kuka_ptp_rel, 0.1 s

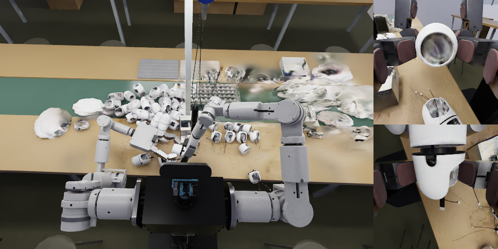R joints 25 92 141 82 -52 47 -9, 368 -1 157, 6 19 -98, 95 -33 0, 45. L joints -110 -90 92 -93 -86 107 67, 383 40 185, -26 -94 -20, -96 27 0, 48. Camera -190 8 1415, 52 -1 -85, 2 -100 2

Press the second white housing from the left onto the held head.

R: PTP_REL {A1 -0.11, A2 0.26, A3 0.10, A4 -0.36, A5 0.07, A6 0.19, A7 0.01}
R: GRIP(30.2)
L: PTP_REL {A1 -0.09, A2 -0.08, A3 0.08, A4 0.09, A5 -0.03, A6 0.08, A7 -0.17}
L: GRIP(31.2)
